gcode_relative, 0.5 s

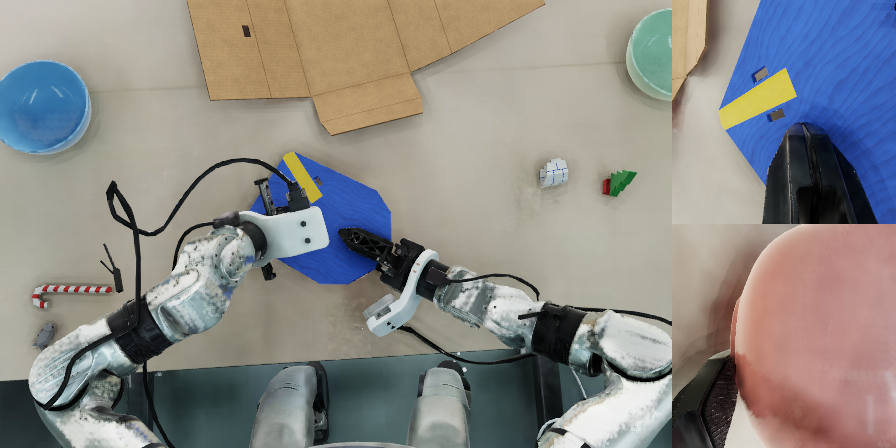R 292 -21 45, 51 78 -36, 16 33 93, 61. L 331 53 59, 48 -48 -73, -87 -21 -44, 0. Camera 140 12 826, 22 -1 -98, -5 -100 0

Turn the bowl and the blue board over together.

T1 G91 G1 X1.2 Y0.7 Z-0.1 A0.0 B-0.2 C-0.3 S19.9
T2 G91 G1 X-31.8 Y36.1 Z34.5 A-0.6 B0.0 C1.3 S0.0
